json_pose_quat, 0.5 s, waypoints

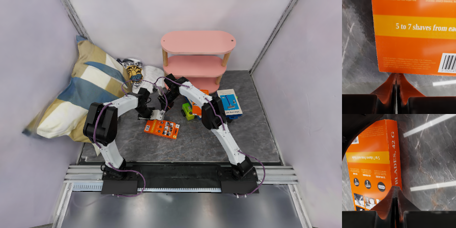R 353 95 60, -27 68 -68, 77 -27 -58, 0. L 325 196 26, 1 -27 -96, -97 22 -8, 0. Camera -113 17 855, 50 3 -87, 1 -100 -3
{"right": {"position": [0.353, 0.095, 0.060], "rotation": [0.396, -0.794, -0.458, -0.058], "gripper": 0.000}, "left": {"position": [0.325, 0.196, 0.026], "rotation": [0.077, 0.613, -0.778, 0.110], "gripper": 0.000}}

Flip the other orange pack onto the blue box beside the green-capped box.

{"right": {"position": [0.351, 0.094, 0.058], "rotation": [0.401, -0.795, -0.453, -0.052]}, "left": {"position": [0.311, 0.197, 0.061], "rotation": [0.021, 0.594, -0.794, 0.126]}}
